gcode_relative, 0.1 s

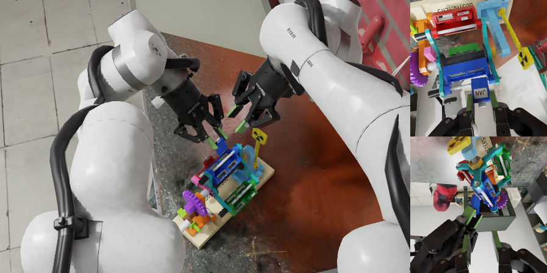R 531 -146 335, -10 56 -82, -99 -17 0, 37. L 536 -104 261, -55 -45 -70, 54 -83 11, 27. Camera 2 62 1208, 50 -13 -86, -25 -97 0

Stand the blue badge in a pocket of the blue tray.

T1 G91 G1 X0.0 Y0.0 Z0.0 A0.2 B0.2 C0.4 S37.4
T2 G91 G1 X0.2 Y0.1 Z-2.1 A0.0 B0.0 C0.0 S0.0
